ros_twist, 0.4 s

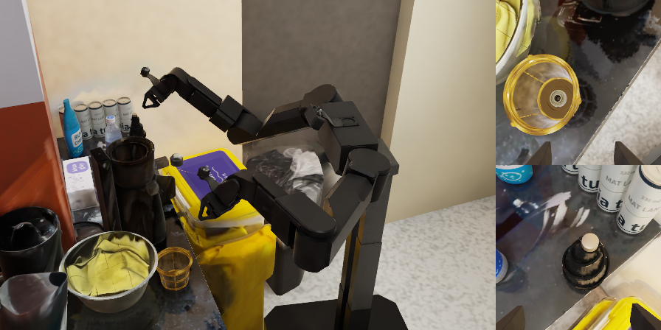R 713 -540 218, 63 -32 -71, -44 -90 1, 62. L 557 169 220, 56 -25 -79, -64 -73 -23, 36. Base. Camera 626 1447 1262, -12 -82 -56, -99 15 0

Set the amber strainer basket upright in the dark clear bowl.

right_twist: {linear: {x: 0.000, y: 0.000, z: 0.000}, angular: {x: 0.00, y: 0.00, z: 0.00}}
right_gripper: {position: 0.061}
left_twist: {linear: {x: -0.005, y: 0.024, z: -0.071}, angular: {x: 0.02, y: 0.00, z: -0.04}}
left_gripper: {position: 0.038}
cmd_vel: {linear: {x: 0.000, y: 0.000}, angular: {z: 0.000}}
